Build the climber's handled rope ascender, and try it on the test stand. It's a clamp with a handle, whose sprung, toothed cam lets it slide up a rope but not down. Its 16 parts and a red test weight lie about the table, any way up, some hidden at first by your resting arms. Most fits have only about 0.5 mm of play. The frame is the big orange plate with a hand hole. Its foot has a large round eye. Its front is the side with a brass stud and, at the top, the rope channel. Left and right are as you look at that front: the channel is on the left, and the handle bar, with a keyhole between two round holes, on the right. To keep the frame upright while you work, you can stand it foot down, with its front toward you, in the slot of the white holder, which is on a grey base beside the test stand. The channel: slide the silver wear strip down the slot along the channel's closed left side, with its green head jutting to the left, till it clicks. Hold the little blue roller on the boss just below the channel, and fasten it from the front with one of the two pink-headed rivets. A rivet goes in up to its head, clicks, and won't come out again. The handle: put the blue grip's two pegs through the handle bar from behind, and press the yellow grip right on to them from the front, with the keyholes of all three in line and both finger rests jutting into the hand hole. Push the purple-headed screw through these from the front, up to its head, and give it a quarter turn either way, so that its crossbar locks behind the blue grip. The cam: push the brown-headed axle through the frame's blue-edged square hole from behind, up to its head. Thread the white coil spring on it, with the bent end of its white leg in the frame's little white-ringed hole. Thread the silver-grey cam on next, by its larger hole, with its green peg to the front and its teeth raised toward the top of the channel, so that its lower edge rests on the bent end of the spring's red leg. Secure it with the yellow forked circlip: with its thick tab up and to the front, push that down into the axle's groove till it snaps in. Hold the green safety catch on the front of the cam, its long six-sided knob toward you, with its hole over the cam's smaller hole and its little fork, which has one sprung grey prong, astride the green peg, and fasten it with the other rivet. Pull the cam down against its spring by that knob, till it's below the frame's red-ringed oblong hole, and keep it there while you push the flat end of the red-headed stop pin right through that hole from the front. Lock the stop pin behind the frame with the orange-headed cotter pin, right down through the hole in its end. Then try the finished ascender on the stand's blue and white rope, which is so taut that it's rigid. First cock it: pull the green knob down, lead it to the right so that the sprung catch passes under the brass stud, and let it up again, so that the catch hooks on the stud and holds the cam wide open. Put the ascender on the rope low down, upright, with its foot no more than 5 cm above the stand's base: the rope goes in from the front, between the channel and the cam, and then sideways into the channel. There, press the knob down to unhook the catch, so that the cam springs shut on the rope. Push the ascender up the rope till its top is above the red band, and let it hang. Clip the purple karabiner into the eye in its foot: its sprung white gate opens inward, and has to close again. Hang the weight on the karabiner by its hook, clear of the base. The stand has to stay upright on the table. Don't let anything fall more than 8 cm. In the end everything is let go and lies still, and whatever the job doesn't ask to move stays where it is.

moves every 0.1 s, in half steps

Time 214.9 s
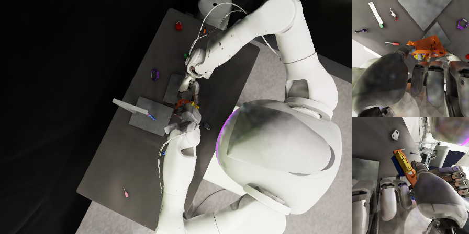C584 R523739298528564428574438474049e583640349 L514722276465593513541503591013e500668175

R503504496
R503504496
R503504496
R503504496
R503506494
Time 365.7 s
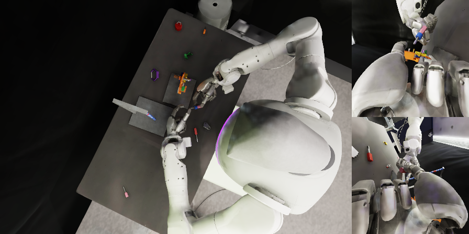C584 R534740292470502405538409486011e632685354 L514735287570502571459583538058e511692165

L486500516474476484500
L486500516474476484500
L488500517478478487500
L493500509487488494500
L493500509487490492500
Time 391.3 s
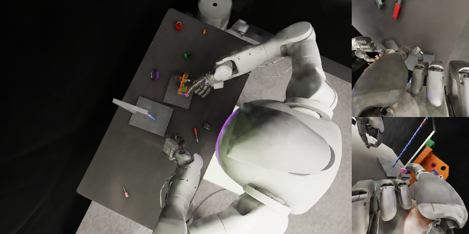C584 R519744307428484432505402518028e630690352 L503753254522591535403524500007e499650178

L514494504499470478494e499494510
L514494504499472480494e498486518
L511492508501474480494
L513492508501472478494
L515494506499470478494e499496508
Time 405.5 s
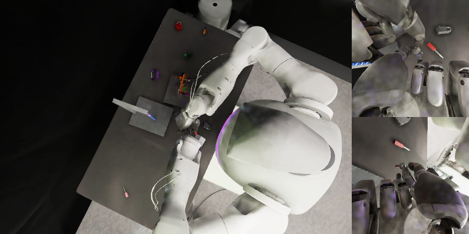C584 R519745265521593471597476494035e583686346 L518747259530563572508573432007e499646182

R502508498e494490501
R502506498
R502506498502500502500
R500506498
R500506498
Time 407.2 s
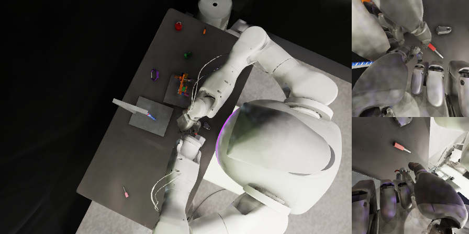C584 R520749263521594471597477494035e582685346 L518747259530563572508573432007e499646182

R500500500500500500465
R500500500500500500465
R500500500500500500485
R500500500500500500485
R500500500500500500485
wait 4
L498502500500498500519
L498502500500498500519
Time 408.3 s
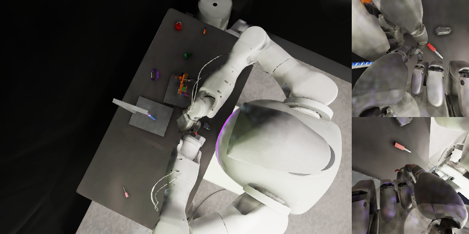C584 R520749263520594472597477494017e582685346 L518747260530563572509573432015e499646182

L498500500500500502513
hold
hold
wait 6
L500490486
L497480473
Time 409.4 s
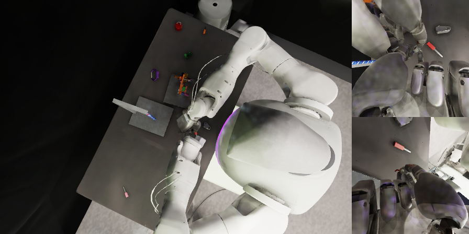C584 R520749263520594471597477494017e582685346 L518745257530563572508573432021e500644180

L496478469e514456484
L496478469e515450490
L496478469
L496478469
L498486482
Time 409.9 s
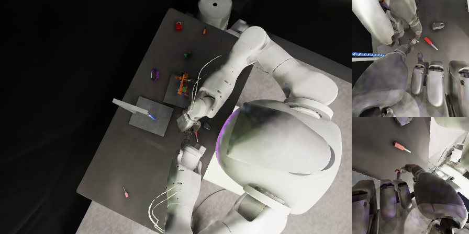C584 R520749263520594471597477494017e582685346 L517740250529563572508573432021e504636174

L499496496e503484506
Le500488512
hold
hold
hold
R509496507492506497490
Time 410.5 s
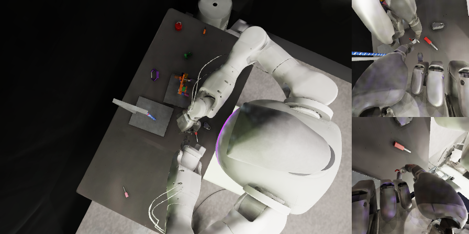C584 R521749263521593470597477494017e582685346 L517739249530563572508573432022e504634175

R517490512486512496490
R518488516486516496490
R513492512490512497490
R512492514488512496490
R516488516485514494490
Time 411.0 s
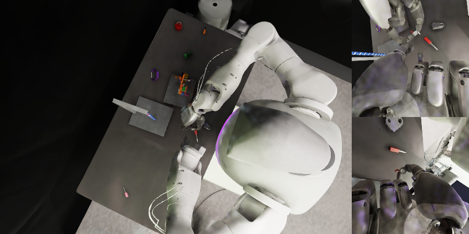C584 R525747266520589458595472486017e590686350 L517739249530563572508573432022e504634175

R518488518485516494490
R516488518483518494490
R516488518481520493490e540484517
R514490518484516496490e534482515
R514490520484516496490
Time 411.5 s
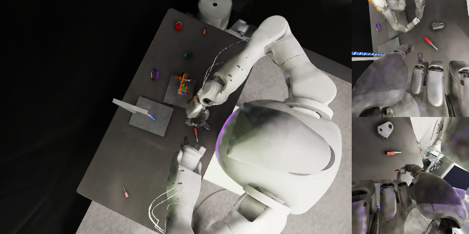C584 R530744271516579440590463476017e602683355 L517739249529563572508573432022e504634175

R516488518483520494490
R512490516485516494490
R512492518485516494490
R514490520483520494490
R512492518484516496490
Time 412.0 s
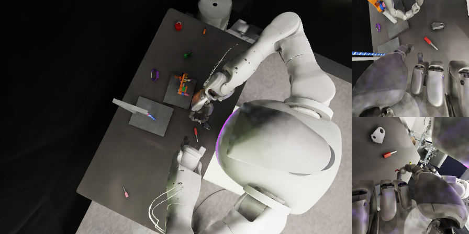C584 R533741275510568428583454468017e612681357 L517739249529563572508573432022e504634175

R510492517484516496490
R512490520481520493490
R510492517485516494490
R510492517485516494490
R511490522481520493490
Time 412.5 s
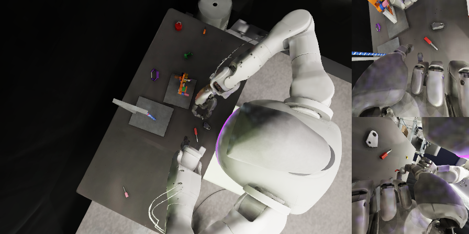C584 R536739279501555417575444464017e621679358 L517739249529563572508573432022e504634175

R508494517486514496490
R506494517486516496490
R509492521479522493490
R506496517487514494490
R506494517487516494490
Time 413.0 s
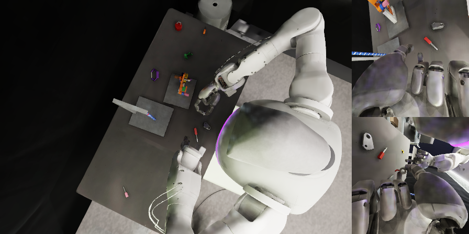C584 R539737284489541409565434462017e629676357 L517739249529563572508573432022e504634175

R507492521479522493490
R506496515486514496490
R504496517487514494490
R505492523479522491490
R507494527477526493490
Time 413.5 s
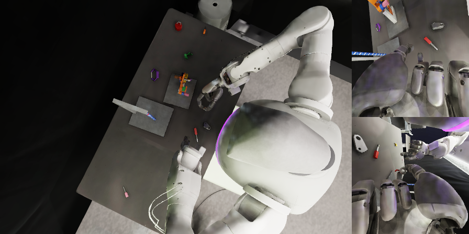C584 R540735289474525407553423464017e635673357 L517739249529563572508573432022e504634175

R507494527477526493490
R505496525477524491490
R503496525477524491490
R501496526477526491490
R501496526475526491490
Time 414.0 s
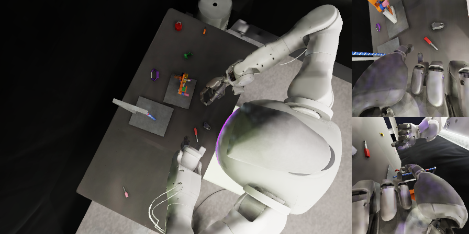C584 R541733295453507412539412473017e639670356 L517739249529563572508573432022e504634175

R499498526475524493490
R499498526477524493490
R497498524477524491490
R495498526477524491490
R495500526477524491490
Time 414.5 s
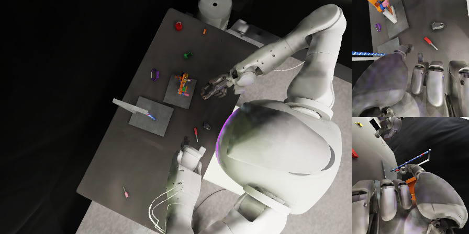C584 R540732302434492425527405487017e641669355 L517739249529563572508573432022e504634175

R495500526475526491490
R493500525475526491490
R493502525477524491490
R491502523477524493490
R489500523477524493490
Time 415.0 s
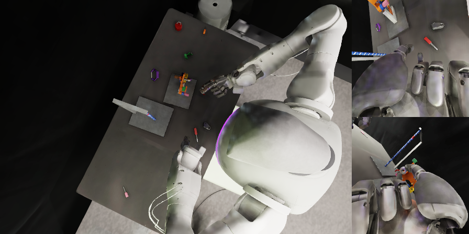C584 R537731308417483447517402504017e642669355 L517739249529563572508573432022e504634175

R492500513487512494490
R492502513489512494490
R489502521481522493490
R492502513486514496490
R492502511488512496490
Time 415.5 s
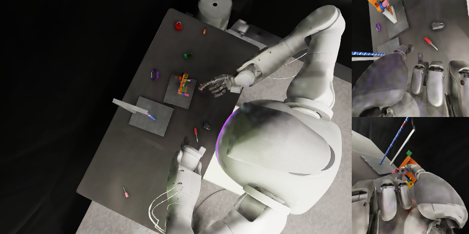C584 R535731312410481462514402516017e641670355 L517739249529563572508573432022e504634175

R488502517485516494490
R488502515485514494490
R488502513486512496490
R489502511490512497490
R489502511492510497490
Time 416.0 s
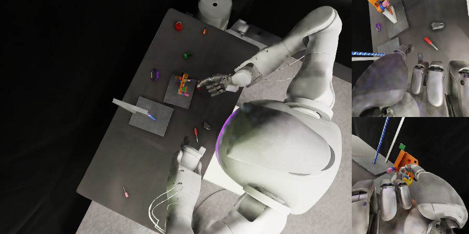C584 R531732316405481476512404526017e640671356 L517739249529563572508573432022e504634175

R491502509492508497490
R491502509492508497490
R495502505494506497490
R494500503
R492500503
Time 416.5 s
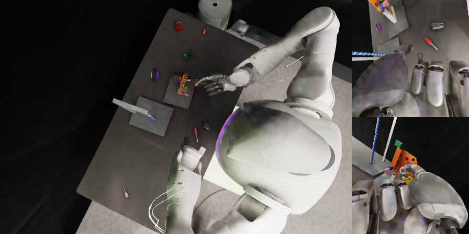C584 R530732318403482482512406531017e639672356 L517739249529563572508573432022e504634175

R492500503
R494500501
R494500501
R494502503
R492502503
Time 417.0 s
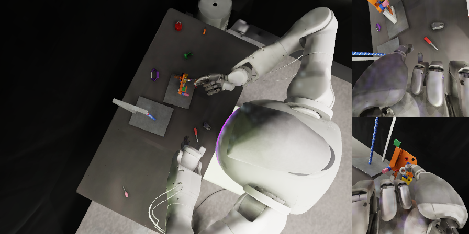C584 R528732318403482482512406530017e638673356 L517739249529563572508573432022e504634175

R492500501498502500490
R494500501
R494500503
R494500503
R494500501
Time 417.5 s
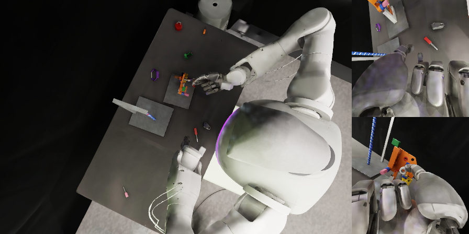C584 R526732319403482483512406531017e636674356 L517739249529563572508573432022e504634175

R494500501
R494500501
hold
hold
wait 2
L499502504500502500500e498502502
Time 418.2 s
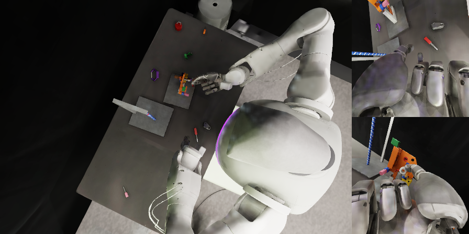C584 R525732319403482483512406531017e636675356 L517739250530563572508573432022e504635175

L498506516505508505500e493512505
L496510532512514514500e489526507
L495512550520520519500e485540510
L496510564525524523500e482550512
L498506576531526526500e483562510
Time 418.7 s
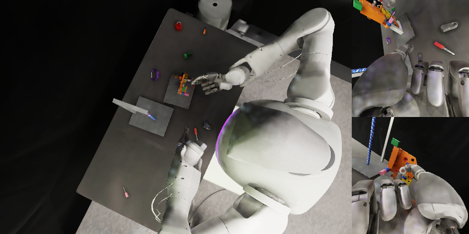C584 R525732319403482483512406531017e636675356 L515741263533555577484583447022e501644178

L501500587537526529500e485572510
L504492591542524530500e489578509
L508480592548520531500e493582505
L509472586550518531500e500584502
L508464576548514533500e506586497
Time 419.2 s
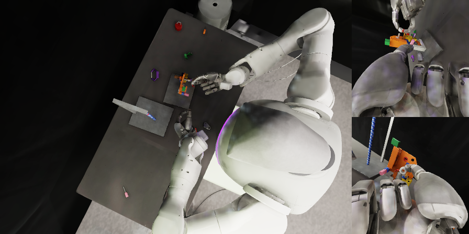C584 R525732319403482483512406531017e636675356 L516736287536529588450586492022e499665179

L508456564548510533500e513584494
L506454549546506530500e517578490
L503458535543502528500e520570488
L501462520539500525500e522562489
L500468512531500522500e522552487
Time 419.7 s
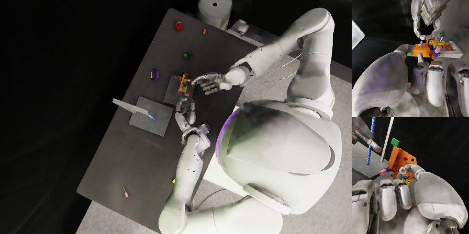C584 R525732319403482483512406531017e636675356 L517724297536502593428565526022e503684177

L499474504524498519500e520542488
L500482500518498515500e515530492
L500492500511498508500e509518495
Le504506499
hold
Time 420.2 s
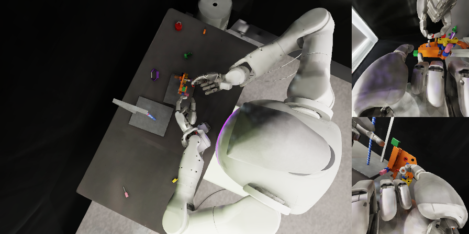C584 R525732319403482483512406531017e636675356 L517721297535494594423555532022e506690175

hold
hold
hold
L500506500500500500537
L500510500500500500537
L500512500500500500519
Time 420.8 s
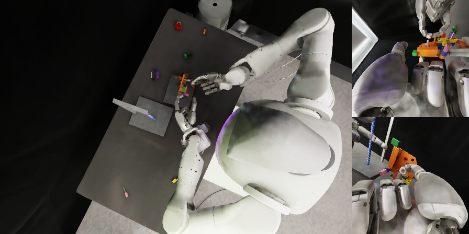C584 R525732319403482483512406531017e636675356 L517722297534494594422555532057e507691175

L500512500
L502510498
L502508498e511516491
L502508500e513518492
L500510500
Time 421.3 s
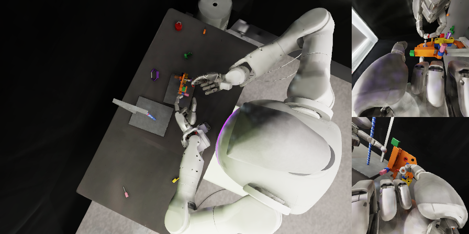C584 R525732319403482483512406531017e636675356 L517725297534494594422554532058e508694174

L500508500
L500508500
L502506500
L502506500
L500508500e509512493
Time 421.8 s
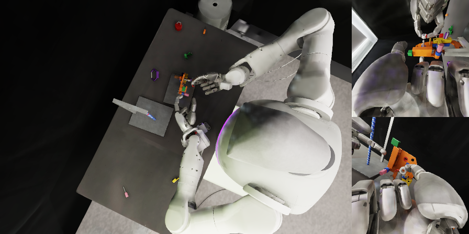C584 R525732319403482483512406531017e636675356 L517727297534494594422554532058e509695175

L500508500e511514493
L500510498
L502508500
L502504500
hold
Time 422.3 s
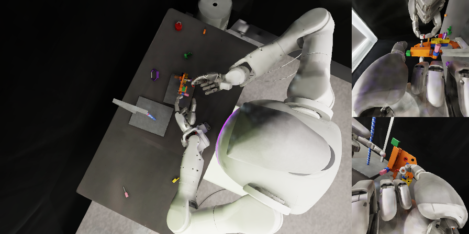C584 R525732319403482483512406531017e636675356 L517728297534494594422555532058e510697174

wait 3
R498500502498502500490
R496498503
R495498505
R496498503498502500490
R496498503
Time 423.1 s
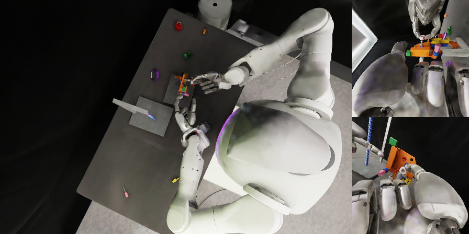C584 R524732320403482484512406533017e636675356 L517728297534494594423555532058e510697174

R494498503498502500490
R496500501
hold
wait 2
R500498502498496500490
R497498504498494500490
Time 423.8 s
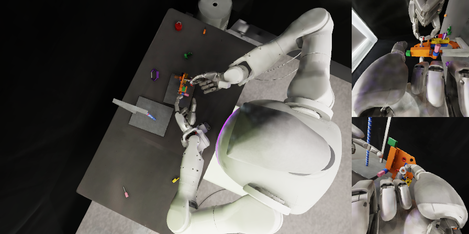C584 R523732321403482484511407534017e635675356 L517728297534494594423555532058e510697174

R496498503499500504490
R494500501501504508490
R496500499500502500490
R496500501497500492490
R494500503500500500490
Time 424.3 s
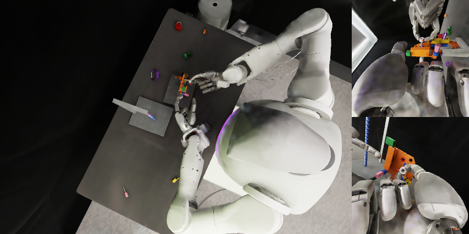C584 R521732321403481485512407535017e634675356 L517728297534494594423555532058e510697174

R496500501503500508490
R496500499500498502490
R496500501499494494490
R496498501501498496490
R496500501500504502490
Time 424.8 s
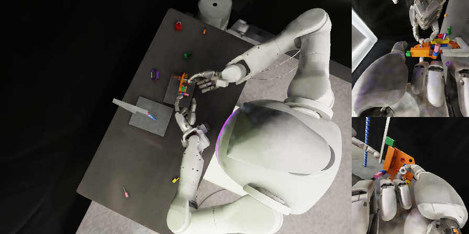C584 R520731322403481484512407534017e634676356 L517728297534494594423555532058e510697174

hold
hold
hold
hold
R498500502500498498490
R496500501500496498490
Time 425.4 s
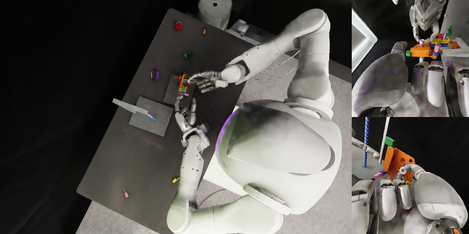C584 R520732322403481484512407535017e633676356 L517728297534494594423555532058e510697174

R496498501502500502490
R496498501501504504490
R494500501500504500490
R494500501499500494490
R494500501500500498490
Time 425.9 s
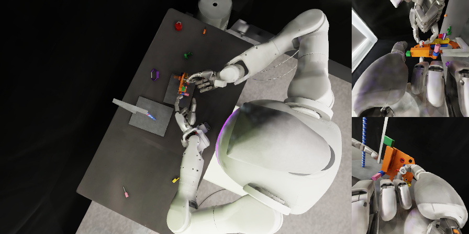C584 R518731322403481485512407534017e632677357 L517728297534494594423555532058e510697174

R496500501501500506490
R496500501500496502490
R496500501499494496490
R496500503500500498490
R494500503
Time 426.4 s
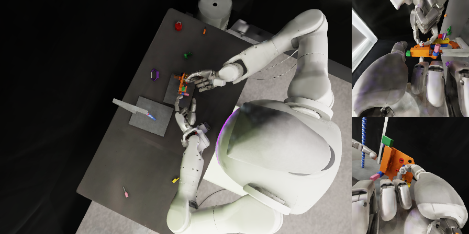C584 R517731323403481484513407534017e632677357 L517728297534494594423555532058e510697174

hold
hold
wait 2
R500498500500500498490
R498498500503496496490
R496500501502500500490
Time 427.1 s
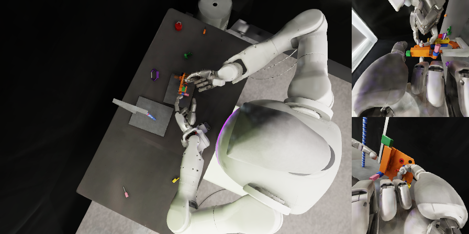C584 R516731323403482483511407534017e631677357 L517728297534494594423555532058e510697174

R496500501501506506490
R498500500496502501490
R498498500493500495490
R498498502496500501490
R496500501497500508490
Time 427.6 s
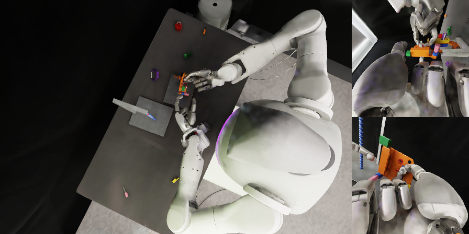C584 R515731323403480486514408537017e631678357 L517728297534494594423555532058e510697174

R496500499500500502490
R498500500504498497490
hold
hold
hold
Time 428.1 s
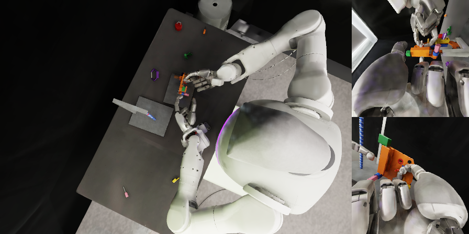C584 R515731323403481485513407535017e630678357 L517728297534494594423555532058e510697174

hold
R500498500502498498490
R498498500
R498500502502500500490
R498500502501504504490
R498500500498502502490
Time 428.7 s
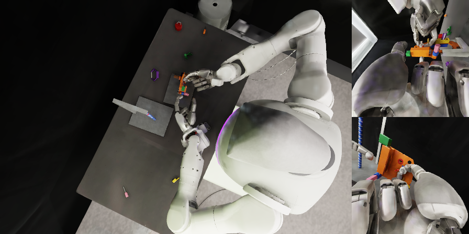C584 R515731323403481485513407534017e630678357 L517728297534494594423555532058e510697174

R496500499494500497490
R496500501496500499490
R498500502497500506490
R500500500500500500490
R500500500500500500490
